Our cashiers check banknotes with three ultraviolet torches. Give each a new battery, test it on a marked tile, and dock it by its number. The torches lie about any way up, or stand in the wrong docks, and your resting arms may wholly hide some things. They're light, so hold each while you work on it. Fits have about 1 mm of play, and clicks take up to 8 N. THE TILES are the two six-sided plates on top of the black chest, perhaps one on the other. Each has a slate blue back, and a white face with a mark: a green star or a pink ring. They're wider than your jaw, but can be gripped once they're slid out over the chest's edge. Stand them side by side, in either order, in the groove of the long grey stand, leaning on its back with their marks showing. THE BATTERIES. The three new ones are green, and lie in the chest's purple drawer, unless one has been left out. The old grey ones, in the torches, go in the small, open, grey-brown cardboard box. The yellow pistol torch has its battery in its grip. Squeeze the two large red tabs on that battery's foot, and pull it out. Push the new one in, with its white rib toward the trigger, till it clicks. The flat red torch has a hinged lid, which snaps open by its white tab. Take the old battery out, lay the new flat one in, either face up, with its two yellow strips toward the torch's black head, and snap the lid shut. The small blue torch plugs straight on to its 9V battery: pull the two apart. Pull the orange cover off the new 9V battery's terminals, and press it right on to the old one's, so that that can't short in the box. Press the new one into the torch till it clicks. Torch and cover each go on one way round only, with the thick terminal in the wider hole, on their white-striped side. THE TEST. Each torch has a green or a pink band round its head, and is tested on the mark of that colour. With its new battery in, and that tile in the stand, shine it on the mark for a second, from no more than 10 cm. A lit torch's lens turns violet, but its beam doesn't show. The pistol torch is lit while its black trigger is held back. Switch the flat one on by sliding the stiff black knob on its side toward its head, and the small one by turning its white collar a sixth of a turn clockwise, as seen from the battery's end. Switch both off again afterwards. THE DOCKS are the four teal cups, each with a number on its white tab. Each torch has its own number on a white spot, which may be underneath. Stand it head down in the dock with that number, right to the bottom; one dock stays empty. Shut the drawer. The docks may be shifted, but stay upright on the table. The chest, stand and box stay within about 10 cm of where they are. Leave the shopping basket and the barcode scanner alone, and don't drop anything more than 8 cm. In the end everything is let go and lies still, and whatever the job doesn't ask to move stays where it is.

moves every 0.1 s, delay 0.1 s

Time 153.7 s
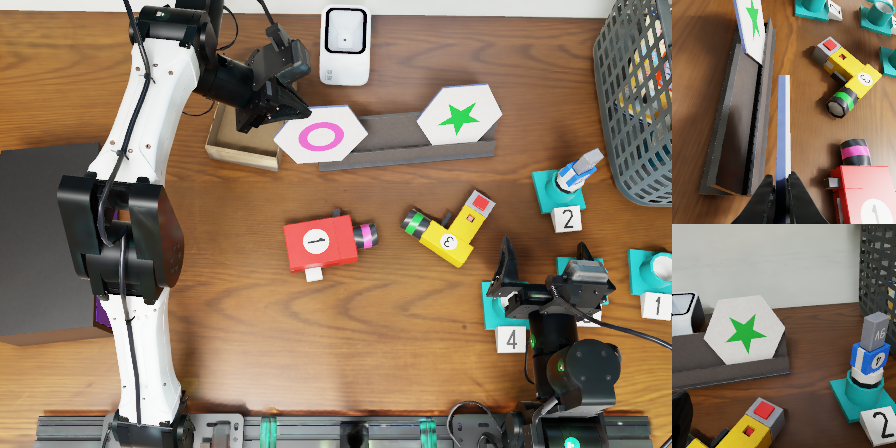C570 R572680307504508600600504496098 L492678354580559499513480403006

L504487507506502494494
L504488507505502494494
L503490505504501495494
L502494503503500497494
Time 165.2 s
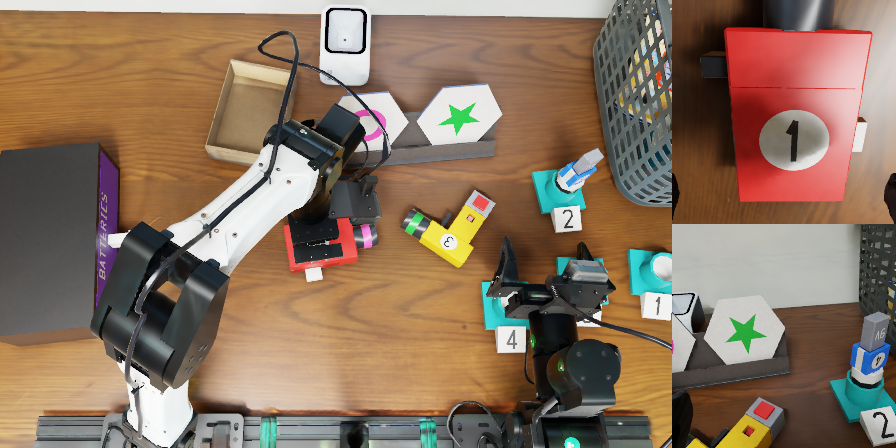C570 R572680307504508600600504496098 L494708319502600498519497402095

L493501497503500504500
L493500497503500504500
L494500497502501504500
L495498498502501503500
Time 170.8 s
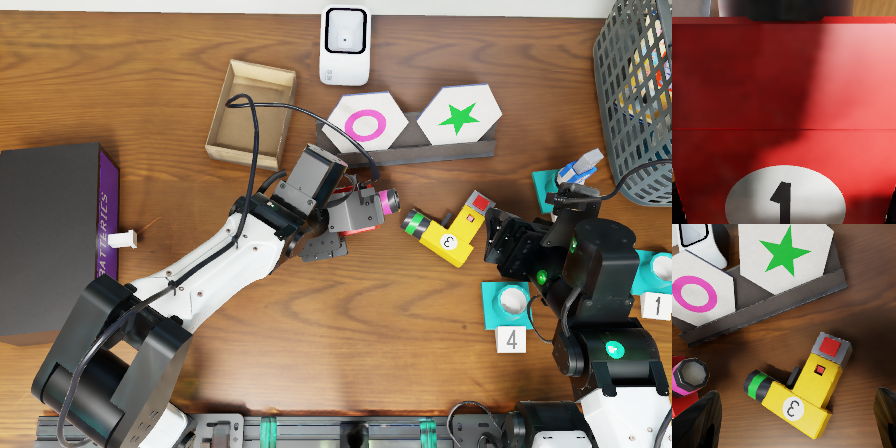C570 R561679316482561577593536493070 L502708327531586541523536409075

R480483514485496520500 L508474509520502483490
R480484513484495519500 L508473510520502483490
R480484513483495519500 L507473509520502483490
R481483514483495519500 L507472509520501483490
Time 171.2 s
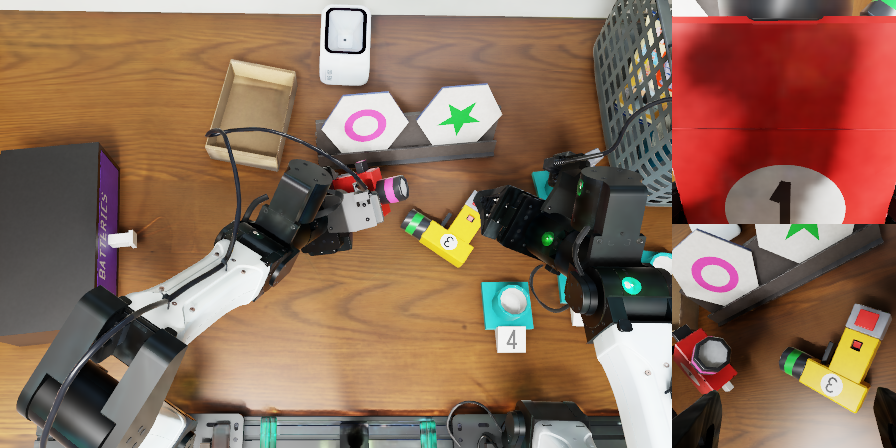C570 R556677319468573561586550486070 L505704332545568558529550419075

R480483514484496519500 L507472509520501483490
R480483514484496519500 L507475509519501483490
R481484513484496519500 L507482509518501483490
R481484514483496519500 L505488507516501484490
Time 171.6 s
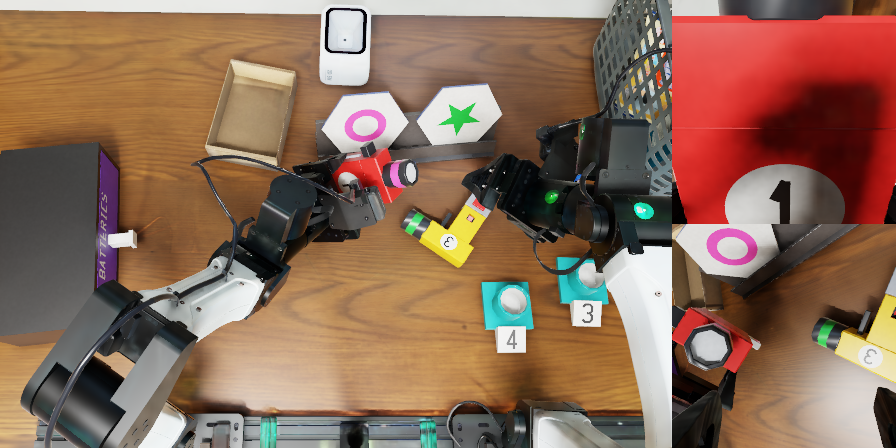C570 R551674323454578542577559476070 L509695337557540572539564433075

R481484514483496520500 L504490507515501485490
R481484515483496520500 L504487508516501485490
R482484515484496520500 L501489504510501489490
R481484516484496519500 L498494500503500494490
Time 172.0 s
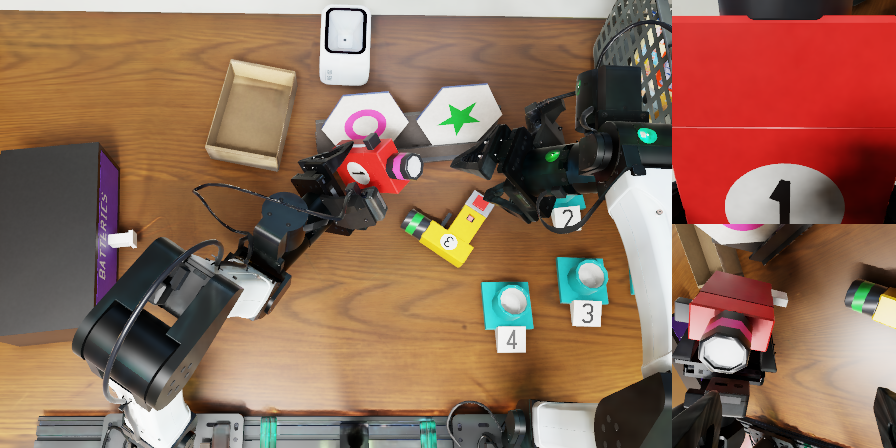C570 R546671326439576522568564464070 L513693341562516576548569446075

R481484516484496519500 L496491499501500496490
R482484516484496519500 L496487499503500496490
R481489513490497516500 L496487499503500496490
R482494511496498512500 L496487499503500497490
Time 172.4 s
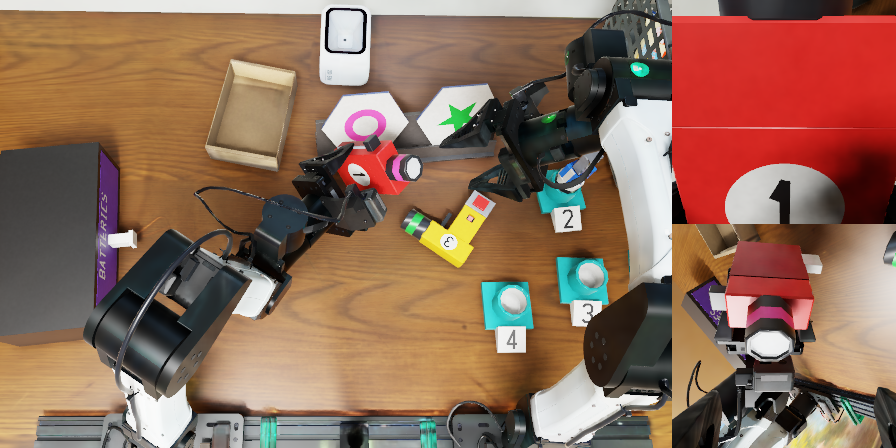C570 R541668330427568504558565451070 L513694341563515576549568446075

R483496506498498509500 L497490499502499497490
R484497505498498507500 L498490499
R485499504497499506500 L499490500
R486500504497499506500 L499491500
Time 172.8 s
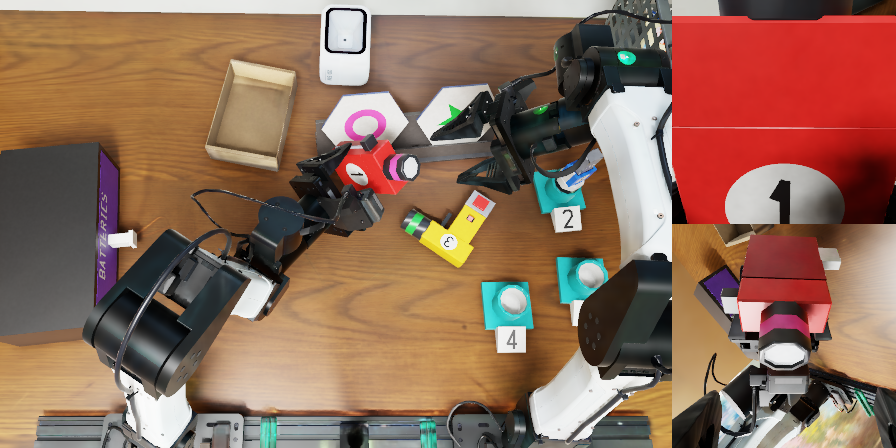C570 R538669332423564500555567450070 L512693341563514576550567446075

R486500504496500506500 L499492500
R487500504497500505500 L500493501
R490500503497500504500 L500496501
R493499502498500504500
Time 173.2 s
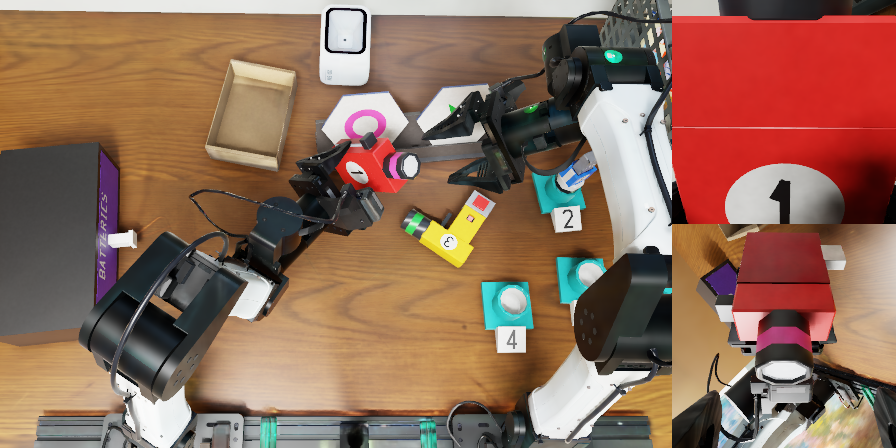C570 R535669332421562498553567448070 L512691340563512577551568447075

R494499503498500504500
R494499503499500503500
R495499503499500503500
R496499502
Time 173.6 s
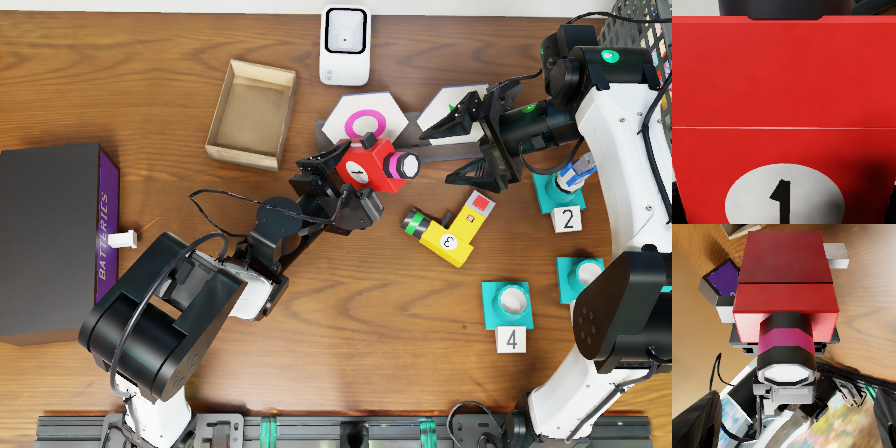C570 R534669333421561498552567447070 L512691340563512577551568447075

R497498501
R498498501
hold
hold
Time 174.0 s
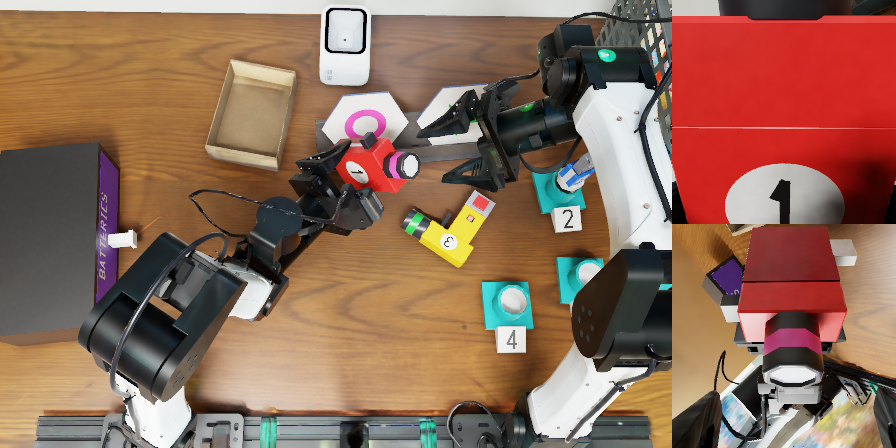C570 R533669333419559498551567447070 L512691340563512577551568447075

hold
hold
R491507498500499500500
R483513496
R485514492497499500500
